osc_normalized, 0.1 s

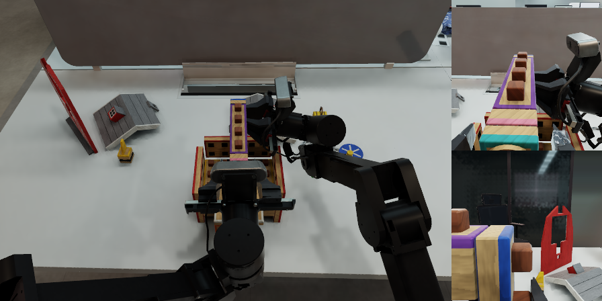R 507 5 210, -1 96 27, 100 1 0, 27. L 349 0 238, 100 2 3, 2 -100 0, 56. Camera -1 -1 701, 64 4 -77, 2 -100 -3

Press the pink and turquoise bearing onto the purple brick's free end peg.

[0.000, 0.000, 0.000, 0.000, 0.000, 0.000, 1.00, -0.078, -0.006, -0.010, 0.000, 0.000, 0.000, -0.40]
